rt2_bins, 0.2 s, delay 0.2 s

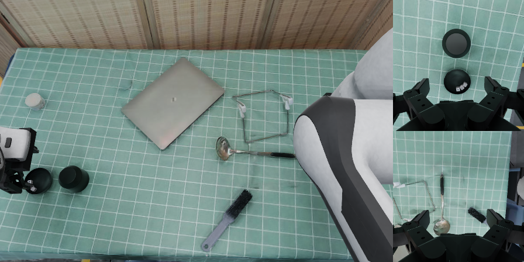R 335 -256 310, 1 0 -100, -100 2 -1, 85. L 314 432 157, 0 0 -100, -100 -7 0, 85. Camera 129 -18 873, 38 3 -92, 2 -100 -2

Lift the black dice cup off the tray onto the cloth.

1 128 128 128 128 128 128 0 128 128 128 128 128 128 0
